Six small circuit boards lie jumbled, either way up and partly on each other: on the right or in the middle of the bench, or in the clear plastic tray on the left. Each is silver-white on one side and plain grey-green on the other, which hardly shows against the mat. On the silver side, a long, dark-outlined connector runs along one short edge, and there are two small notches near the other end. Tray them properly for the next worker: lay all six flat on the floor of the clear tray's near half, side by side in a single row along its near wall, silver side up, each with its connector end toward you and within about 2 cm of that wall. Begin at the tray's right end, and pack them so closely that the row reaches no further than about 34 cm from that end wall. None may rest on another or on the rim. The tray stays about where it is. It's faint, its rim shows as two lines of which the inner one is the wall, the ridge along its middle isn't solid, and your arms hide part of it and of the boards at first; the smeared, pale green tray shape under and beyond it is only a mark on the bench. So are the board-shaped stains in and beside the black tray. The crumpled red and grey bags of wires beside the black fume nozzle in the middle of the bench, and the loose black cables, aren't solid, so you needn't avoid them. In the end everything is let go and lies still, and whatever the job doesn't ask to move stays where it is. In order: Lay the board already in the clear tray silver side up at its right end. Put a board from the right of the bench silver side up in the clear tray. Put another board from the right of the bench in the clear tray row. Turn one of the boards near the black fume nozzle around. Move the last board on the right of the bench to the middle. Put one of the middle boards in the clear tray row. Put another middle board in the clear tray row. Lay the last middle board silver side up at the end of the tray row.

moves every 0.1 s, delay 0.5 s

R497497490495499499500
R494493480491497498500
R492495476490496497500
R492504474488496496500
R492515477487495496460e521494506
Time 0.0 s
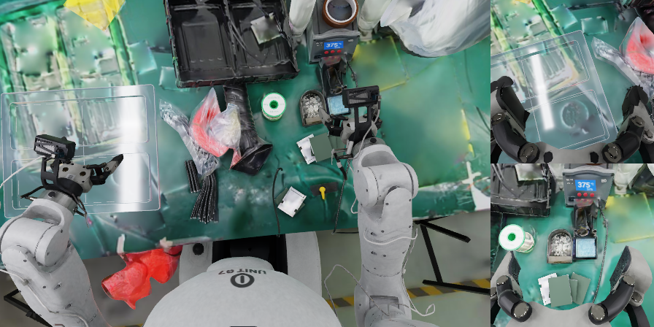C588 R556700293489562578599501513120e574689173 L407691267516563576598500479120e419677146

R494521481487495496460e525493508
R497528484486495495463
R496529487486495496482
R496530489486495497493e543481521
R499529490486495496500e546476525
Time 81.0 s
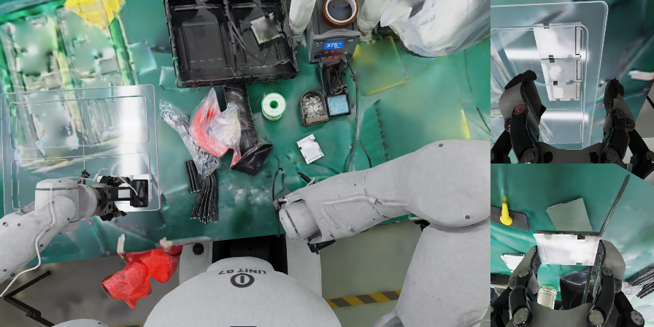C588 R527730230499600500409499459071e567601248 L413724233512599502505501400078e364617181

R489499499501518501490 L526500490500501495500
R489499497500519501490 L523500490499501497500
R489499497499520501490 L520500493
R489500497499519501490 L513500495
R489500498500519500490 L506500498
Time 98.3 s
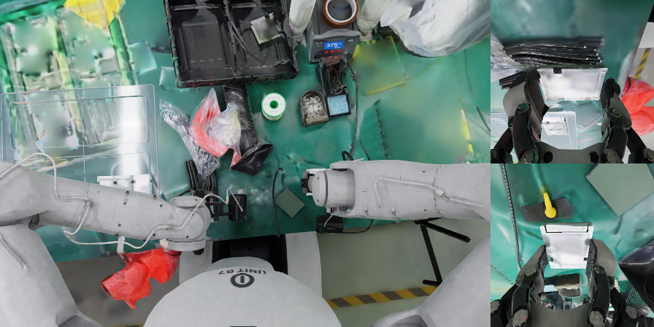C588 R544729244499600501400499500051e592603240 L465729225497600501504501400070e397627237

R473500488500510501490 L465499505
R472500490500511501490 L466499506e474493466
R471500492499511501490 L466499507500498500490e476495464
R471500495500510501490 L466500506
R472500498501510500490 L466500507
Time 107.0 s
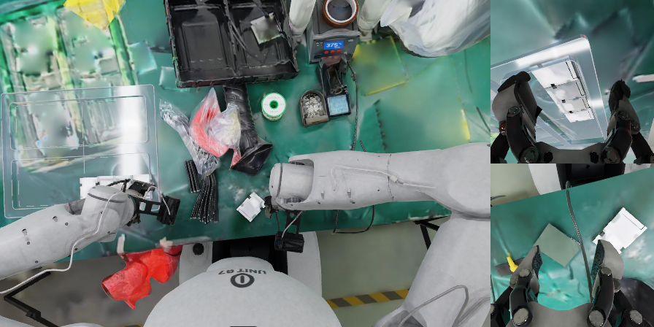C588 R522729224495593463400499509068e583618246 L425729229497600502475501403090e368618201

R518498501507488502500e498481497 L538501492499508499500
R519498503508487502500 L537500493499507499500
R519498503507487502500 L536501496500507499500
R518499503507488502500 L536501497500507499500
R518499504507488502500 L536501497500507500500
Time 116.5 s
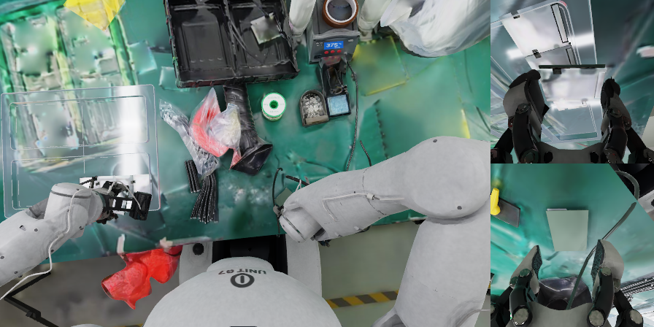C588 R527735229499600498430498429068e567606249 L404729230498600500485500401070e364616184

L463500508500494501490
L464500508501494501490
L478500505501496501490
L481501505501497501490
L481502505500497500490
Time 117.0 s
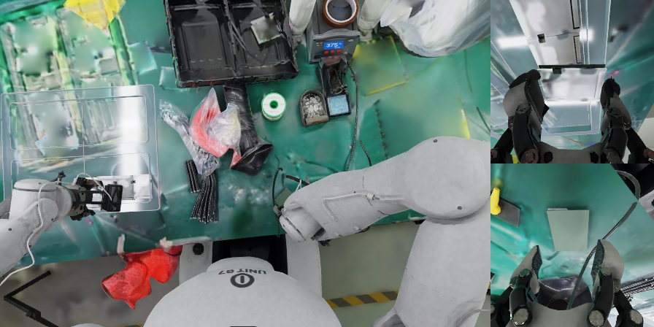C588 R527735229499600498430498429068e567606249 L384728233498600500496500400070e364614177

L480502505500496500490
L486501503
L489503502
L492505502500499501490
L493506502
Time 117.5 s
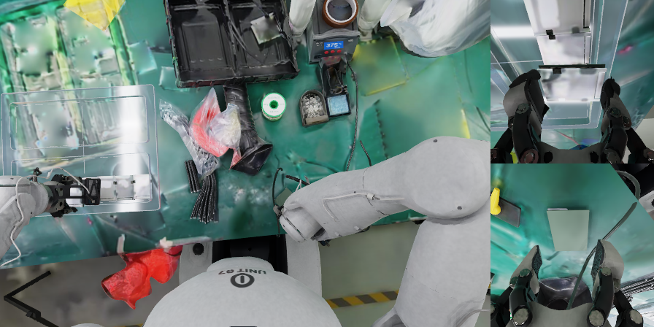C588 R527735229499600498430498429068e567606249 L373729234498600501503501400070e364614176

L495505501
L495504500
L495504501
L495504501500499500490
L496504501
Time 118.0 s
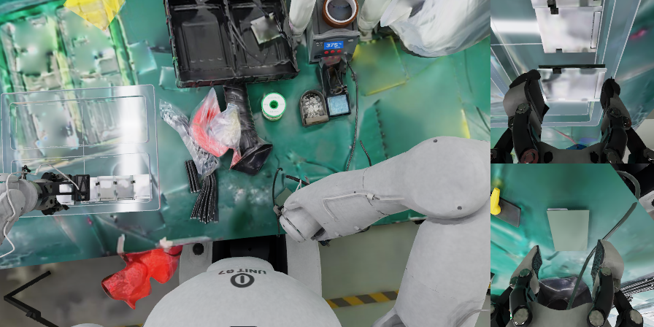C588 R527735229499600498430498429068e567606249 L366731236497600501506501400070e364614177

L498503500
hold
hold
hold
hold
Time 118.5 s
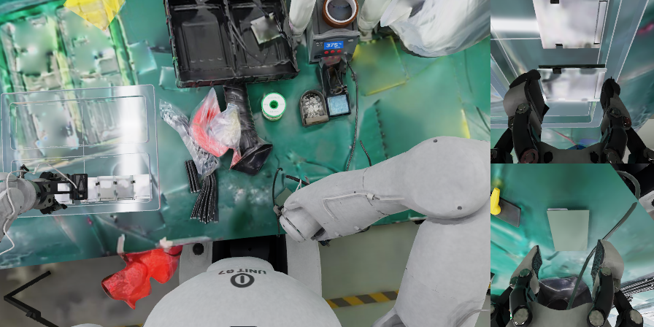C588 R527735229499600498430498429068e567606249 L364733236497600500507501400070e364615179

R500502499501499501500 L500502501
R500505499 L499504501
R501506497499499500500 L499506500
R500505498 L499505500
R500506499500498500500 L500505500
R500507498 L500505500
R500507498 L500506499
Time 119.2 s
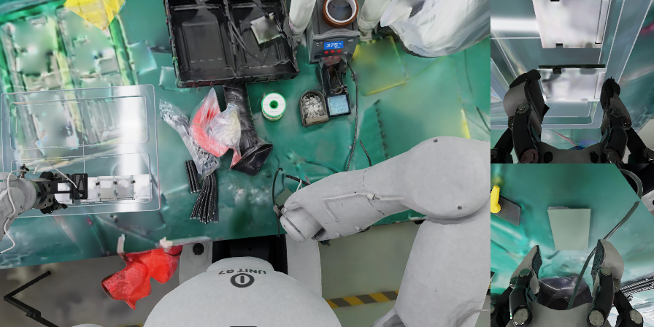C588 R527735229498600499430498428068e567606249 L364734236497600501507501400070e364615180

R499505498500499500500 L500505499
R499505498 L500505500
R499506498 L500505500
R500507499 L500505500
R500506499 L500505499
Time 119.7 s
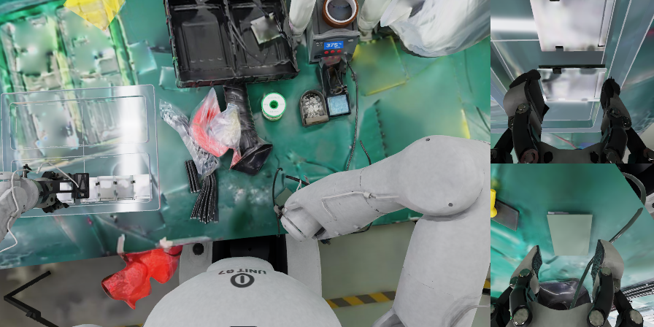C588 R528738229498600499432498427068e566608249 L363736236497600501507501400070e364615182

R499505498 L500504499
R499504498 L500504499
R499504498 L500504500
R499504499 L500503500
R499504499 L501503500
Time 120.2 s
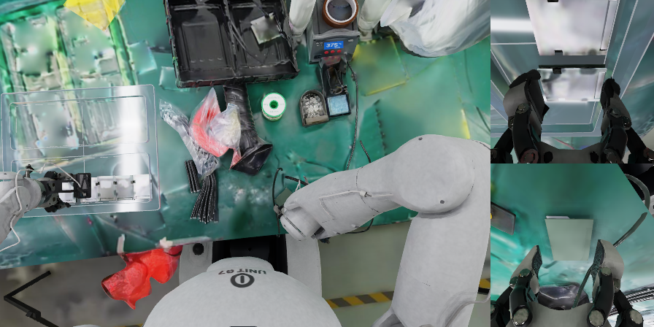C588 R528741229498600499432498427068e565610250 L363739236497600501507501400070e364616184

R499504499 L503503500
R499503498 L504503499
R499503498 L504503499
R499502498500499500460 L503502499500500500514
R499501498500499500460 L502500499500500500508
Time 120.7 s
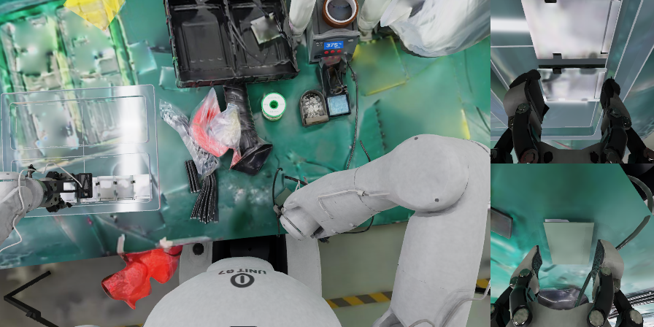C588 R528743229498600499432498427068e565612250 L363741236497600500507501400070e365617186

R499501499500500500460 L501500499500500500506
R500501499500500500460
R500501499500500500460
R499501499499500500460
hold
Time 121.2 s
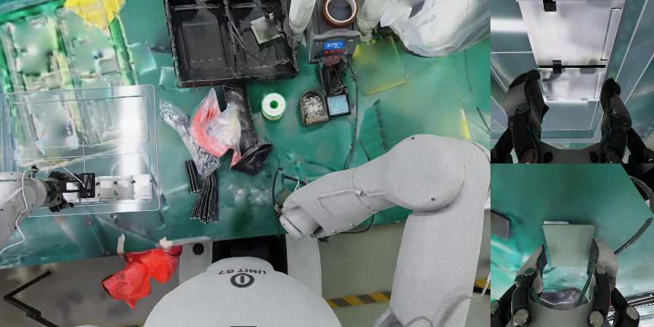C588 R528743229498600499432498426053e564613250 L364742236497600501507501400074e365617187

R500500500
hold
hold
hold
R499500499500500500514 L500500500500500500460
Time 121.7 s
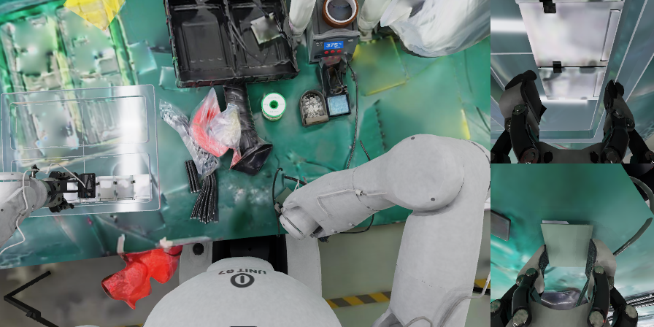C588 R528743229498600499432498426050e564613250 L364742236497600501507501400078e365617187

R499500498 L500500500500500499460
R499500498501499500460 L500500500500500499510
R498500498500499500460 L500500500500500500510
R498500497500500500460 L500500500500500500509
R499500498500500500460
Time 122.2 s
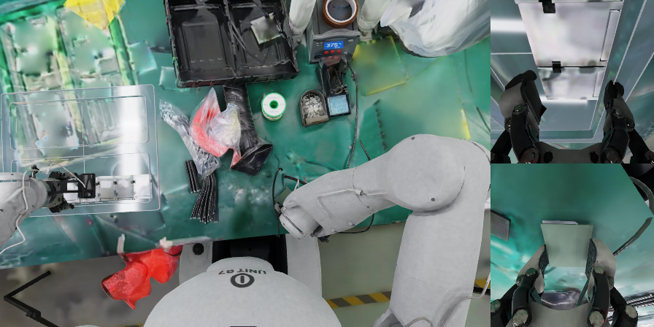C588 R528743229498600498432498426051e564613250 L364742236497600501507501400073e365617187

R499500498499500500460
R499500498
hold
hold
hold
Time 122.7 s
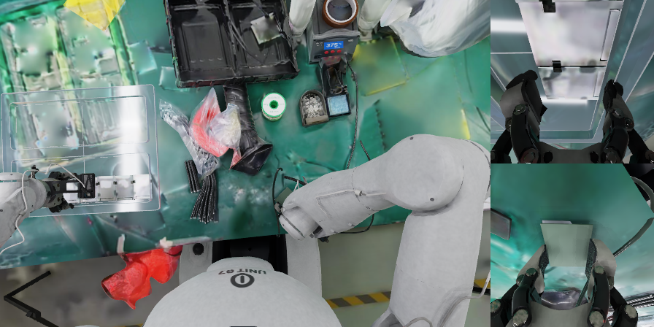C588 R528743229499600500433499426050e564613250 L364742236498600501507501400076e365617187

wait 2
R499488499 L499488500
R499476499 L500476500
R498472502496506503490 L509469504501499495500
R498474503492511505490 L517468505502500490500
R499478506490514505490 L523472504502500488517
R498481505489514505490 L528477503502499487517
R498482506489515505490 L532481502501500486511
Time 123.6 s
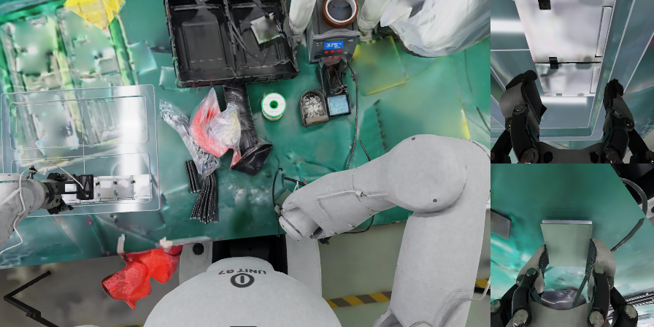C588 R527739228499600498433498426050e566610249 L364738235497600500508500400077e364616183

R498482506489515505490 L532482501501500486500
R497482506489515505490 L532484501501500487500
R497482506489515505490 L533486501501500487500
R497482506489514505490 L535486501501500487500
R497483506489514505490 L534486500501500487500e500494502
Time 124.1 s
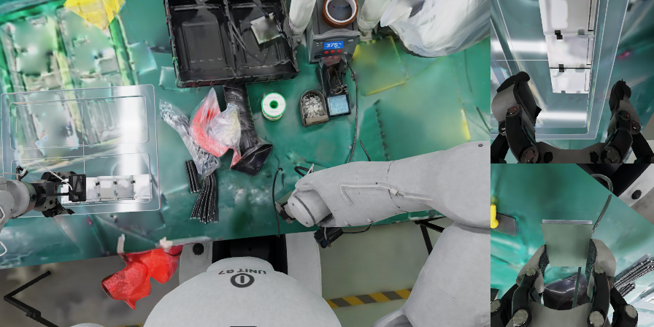C588 R527729227490597480420480443050e576601246 L375726236517599502509500400092e364614174

R497483506489515505490 L534487500501500486500e500494504
R497483506489515505490 L534490497500501487500
R497483505489515505490 L534489497500500487500
R497483505489515505490 L535487499500500487500
R497483505489515505490 L535488498500501487500
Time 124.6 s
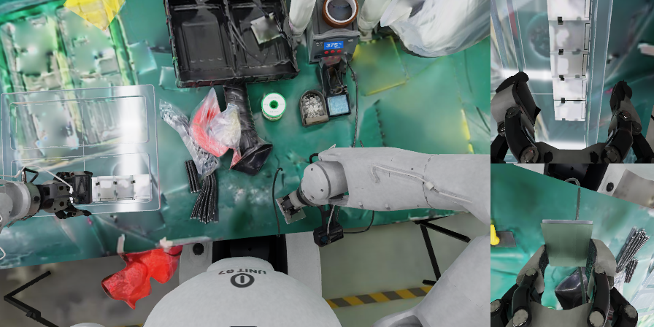C588 R526720227475589462411464472050e587600241 L392718236540591505509501400093e364613171

R498483505488515504490 L536488498501501486500
R498484505488514504490 L535489498500500486500
R497484505488514505490 L534489497500500487500
R497485504488515505490 L535488497500501487500
R496486504488515504490 L535488497500501486500
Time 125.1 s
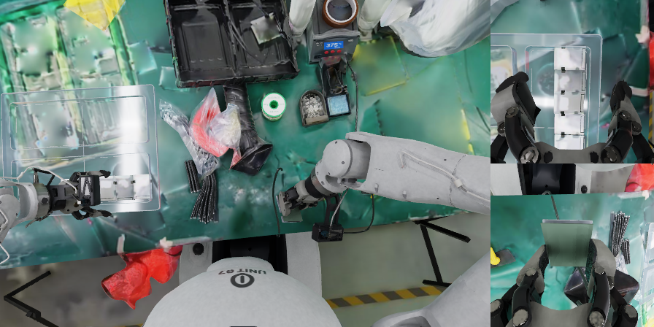C588 R524711228457577452412454506050e596601236 L409711237561579507510501401093e364612172

R495486504488514504490 L535488498500500486500
R494486505487514505490e514511489 L534488497500500487500
R492488506487515505490e513513490 L535488496500501487500
R490489508488515505490 L535488497500501486500
R489492508488514504490 L535488497500501486500
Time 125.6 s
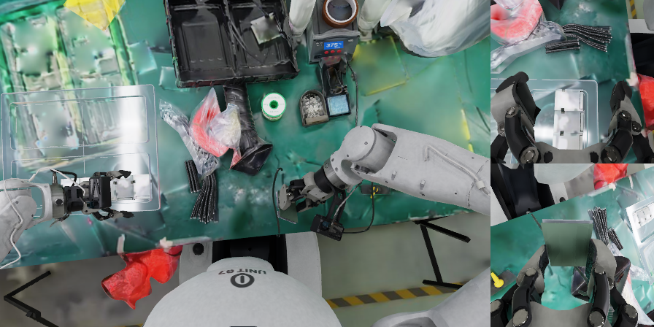C588 R521702230437559450423453542050e604604231 L428704237580559509510501401093e364614176

R487495509488514504490 L535489496500501487500
R487495509488514505490 L535488496499500487500
R488494509487514505490 L535488496499500486500
R489492508487515504490 L535488496500501486500e505519514
R490490507488514504490 L534489496500501487500e505522513
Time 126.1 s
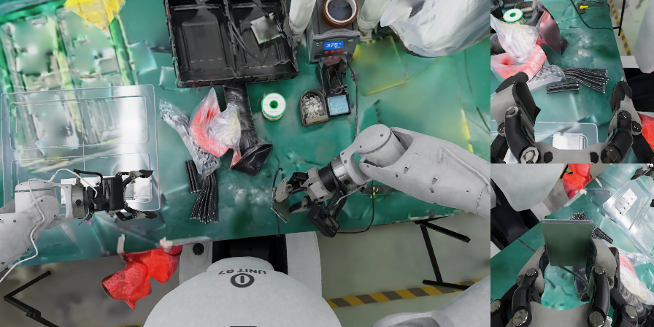C588 R517696232422544456439460568050e609608228 L444698238591539510511500401093e364616183

R491487505488514505490 L534489497500500486500
R493487504488514505490e512510485 L533489497500500487500
R496493501492508503490e509508488 L520493499500501492500
R496494501493506502490 L517494499500501493500
R494492503493508502490 L519494500500500493500
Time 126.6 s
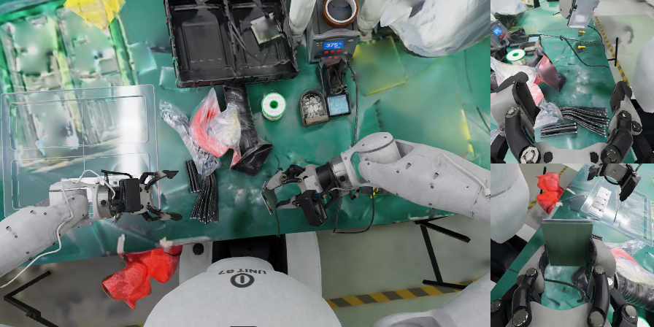C588 R510691237409528470463474589050e611613226 L461691237598516510511499401093e366623192

R495492501493508503490 L520494499500500493500
R497495500495505502490 L514496500500500495500
R495498500497503501490 L511497500500500497500
R493499500498503500490 L510497500
R492499499498502500490 L510498500500500498500
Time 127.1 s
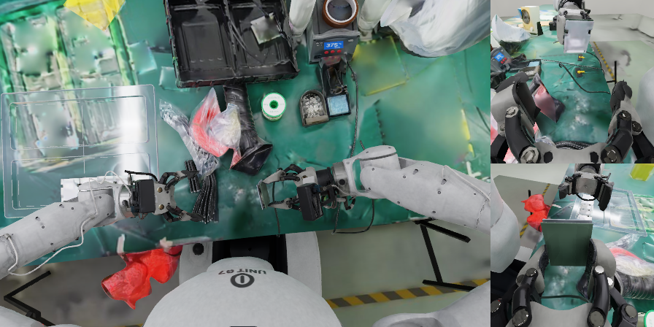C588 R506686239403519484481489598050e615616222 L473687237599498510510499401093e369630199

R494499499 L509497500
R495499499499501501490 L507498500
R495499500 L506498500500500499500
R495499499499501500490 L507497499
R495499500499501500490 L507497500
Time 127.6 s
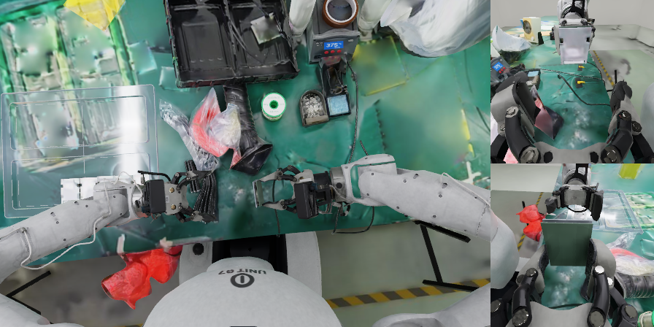C588 R504684239402516491490496599050e616617221 L480685237599491511511499401093e371634202

R496500499 L506498500e501506498
R498501499 L503499500e501505498
hold
hold
hold
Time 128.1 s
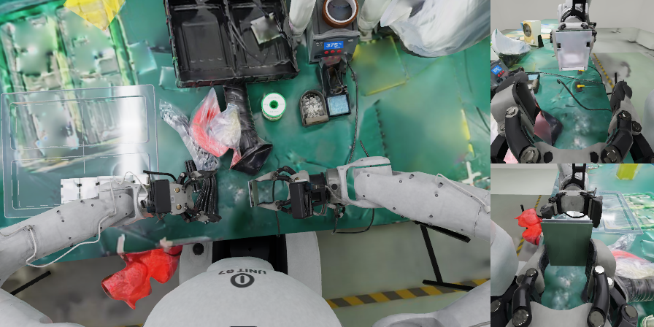C588 R501683239401514493492497600050e615618222 L483684238599490511511498401093e372636203

R500500500477503498490 L507499500
R500500500455507497490 L512498500
R501500499450507497490 L515497501
R501501499450506497490e495495506 L515497502
R501501500450506497490e493492508 L515497502
R501500500449507497490 L515497501
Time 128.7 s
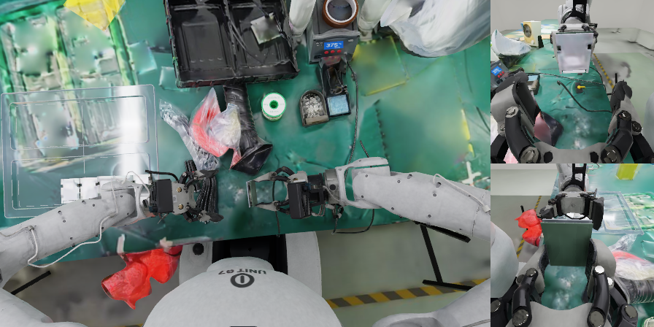C588 R500683239401515493495513599050e614617223 L484684238599490511511498401093e373638204

R501501499448507497490 L515497501
R502501500445507496490 L516497502
R502502500464504497490e500500499 L515496502
R502500501481502498490e513511489 L513496501
R501497503496502501490 L510497501
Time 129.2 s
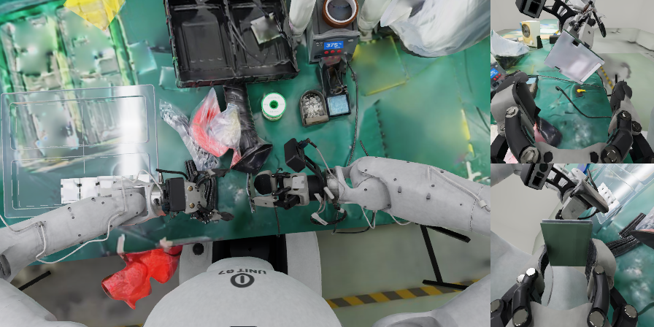C588 R500682238402515492508582556050e612615226 L491684239599490511511498401093e375640206

L507497501
L506498501
Re508509492 L507498501e503506499
Re510511490 L507497501e503507499
L505498500
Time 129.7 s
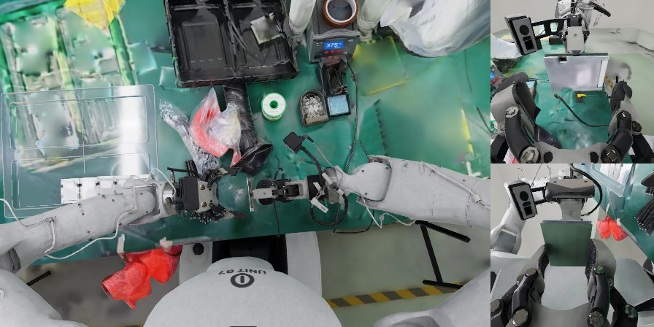C588 R500682238402517490517599503050e609612229 L497683239599489511510498401093e377642209

L505498499
L505499500
L504499500500500499460
Re503504496 L502499500500500499460
Re503504497 L500500501500500500460
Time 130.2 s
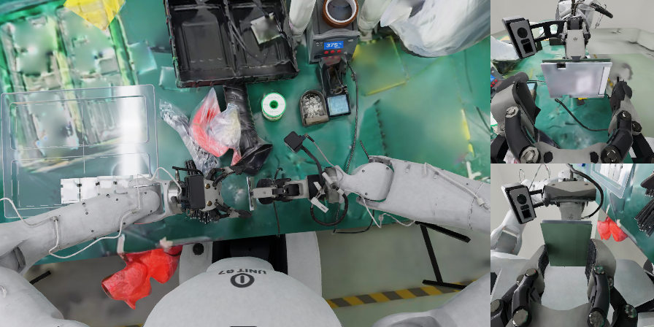C588 R500682238402516490516599503050e611614226 L500682240599489511511499401093e379644209

R500499498 L500500502500500500460
R500500498 L500500502500500500460
R499500498 L500500502500500500460
R499500498 L500500502
L500500503
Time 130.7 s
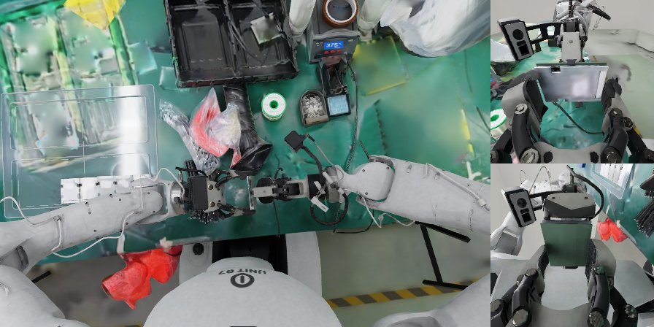C588 R500682238402517491516599503050e612615226 L502682239599489510510498401073e379645210

L500499503
R500499498 L500499502
L500499502
L500499502
L500499502
L500499502
R500499498500499500525 L500499502
R500499498500499500525 L500499502
R500499499500500500521 L500499502
R500500502501501500505
R500500503
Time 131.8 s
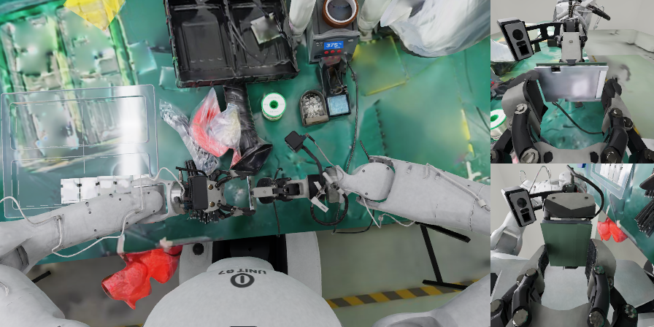C588 R500682238402517491516599502050e612615225 L502682239599489510509498400073e379645210

R501500502
R501500502
R510499503 L488502500500499501490
R519498504 L476505499500500503490
R526498505 L469509498499500507490
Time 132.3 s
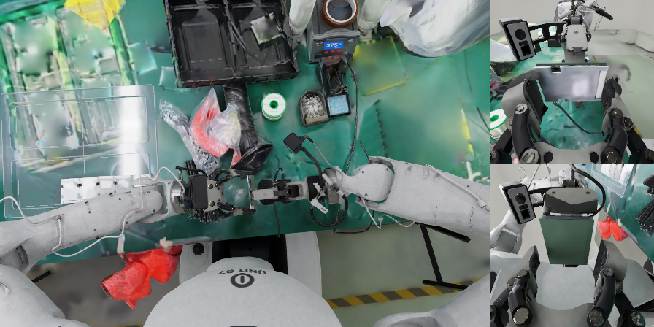C588 R500682237402516490516599503074e613615224 L502682240599489510510498400073e378644209

R529497506e518503472 L467509499499500510490
R530496506e518506469 L466509499500500511490
R529495508 L466509500500500511490
R529495507 L466510500499501511490
R530497506 L466510500500501511490
R529496506 L466511500500500511490e490483477
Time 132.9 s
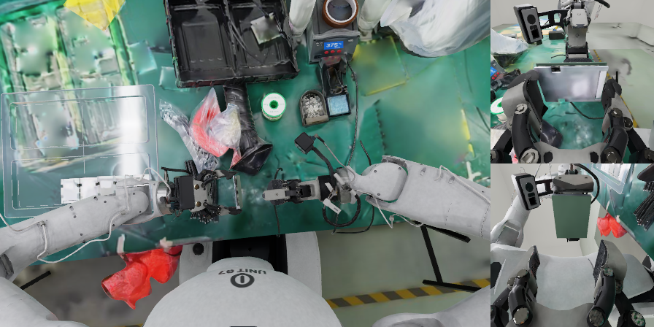C588 R509681237402516489516599503074e617615218 L490685239599498511510498401073e374638204

R529496506e509508472 L466511500499500512490
R527496506e508510474 L466511500499500511490
R525496507 L466510500500500511490
R514497506 L465511501500500512490
R505499505 L465511501500500511490
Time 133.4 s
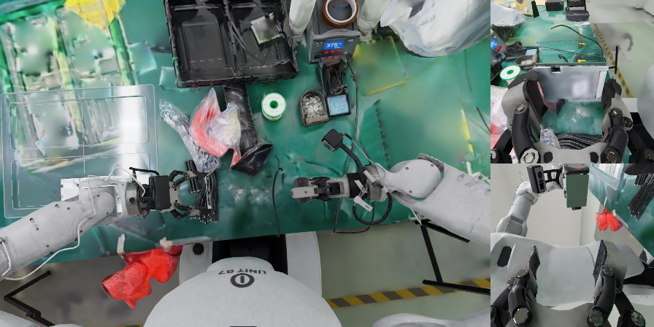C588 R522679239402516489516599503074e624616207 L474690239598516510510499400073e368628195

R501499502 L465511502500500511490
R501499502 L464511502499499512490
R501500502 L465510502500499511490
L465511501500500511490
L465511501499500512490
